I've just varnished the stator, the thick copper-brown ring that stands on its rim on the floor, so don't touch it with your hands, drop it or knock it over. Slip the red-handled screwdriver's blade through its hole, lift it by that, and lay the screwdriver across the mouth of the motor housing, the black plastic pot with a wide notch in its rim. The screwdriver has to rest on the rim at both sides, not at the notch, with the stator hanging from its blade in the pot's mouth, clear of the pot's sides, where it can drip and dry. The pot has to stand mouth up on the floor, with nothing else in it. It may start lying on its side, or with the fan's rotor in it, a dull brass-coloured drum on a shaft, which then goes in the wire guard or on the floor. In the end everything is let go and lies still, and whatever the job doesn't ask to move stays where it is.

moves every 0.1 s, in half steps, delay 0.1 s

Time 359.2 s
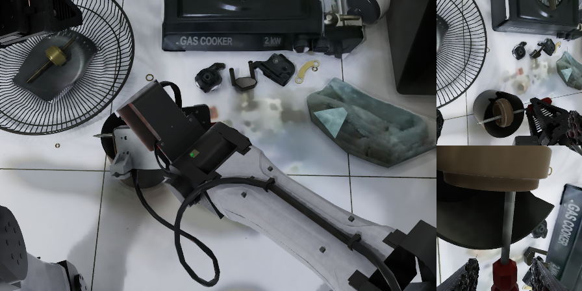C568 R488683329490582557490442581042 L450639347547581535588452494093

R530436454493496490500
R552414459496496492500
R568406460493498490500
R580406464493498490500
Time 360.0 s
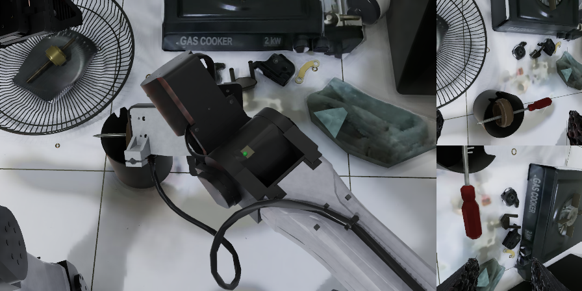C568 R499656326490578562494437578042 L450639347547581535588452494093

R530496468486492491500
R522502469488492493500
R519498473490492495500
R517498475492492494500
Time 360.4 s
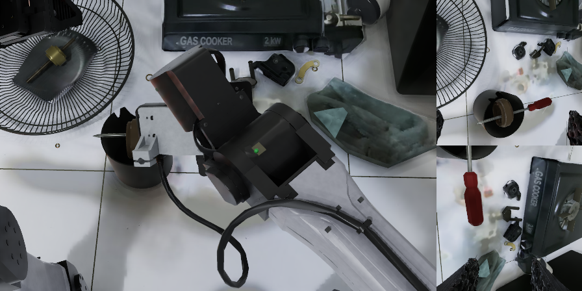C568 R501656325492579560493439579042 L450639347547581535588452494093

R517496475492492496500
R515496479492494496500
R511498485494496496500
R505504490494498498500
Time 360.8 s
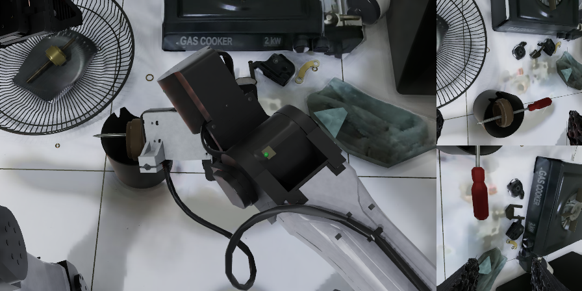C568 R502654323491581558490441580042 L450639347547581535588452494093

R502506494
R502504498
hold
hold
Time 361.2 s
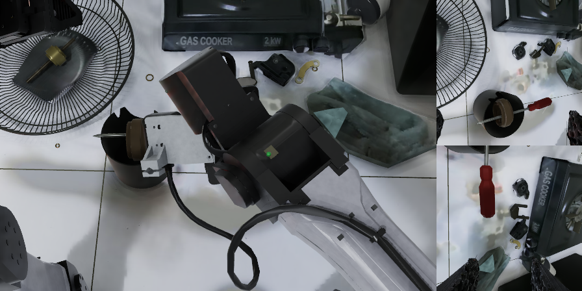C568 R503655322491582556489443581042 L450639347547581535588452494093

hold
hold
hold
hold
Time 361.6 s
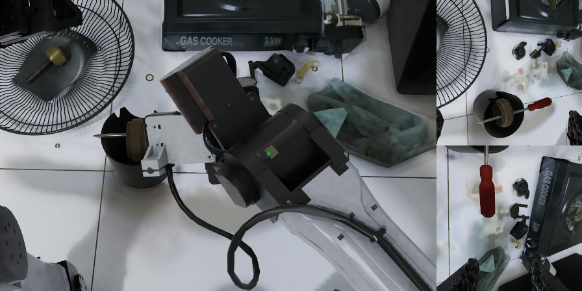C568 R503655322491582556489443581042 L450639347547581535588452494093

hold
hold
hold
hold
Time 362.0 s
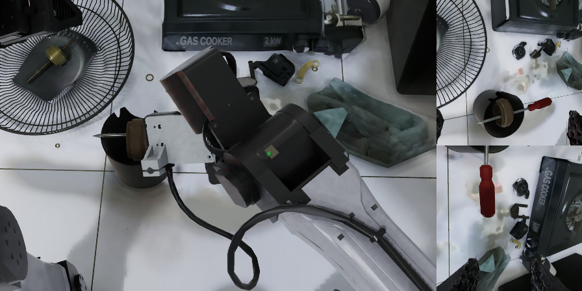C568 R503655322491582556489443581042 L450639347547581535588452494093

hold
hold
hold
hold
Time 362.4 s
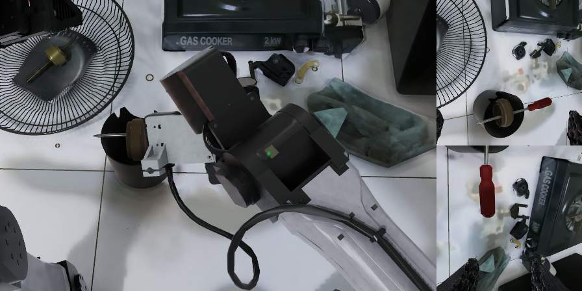C568 R503655322491582556489443581042 L450639347547581535588452494093

done
